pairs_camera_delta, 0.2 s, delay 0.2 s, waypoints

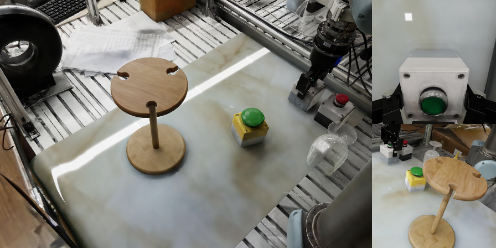R 357 -98 920, -2 60 80, 76 -51 40, 70. Camera 718, 2 -60 -80

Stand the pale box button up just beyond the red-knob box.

position x=+1 y=-1 z=-2 rotation rx=+0.0 ry=+0.1 rz=+0.1 grip=+17
